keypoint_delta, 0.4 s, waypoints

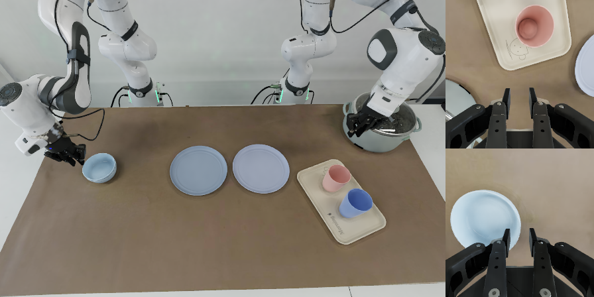R -528 800 488, 5 100 1, -99 5 -10, 30. L 459 673 534, -9 100 0, -99 -9 -10, 27. Camera 892, 1 82 57, 100 -1 0

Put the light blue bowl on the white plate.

R503537502499499501499499501 L500500500495499500504500501
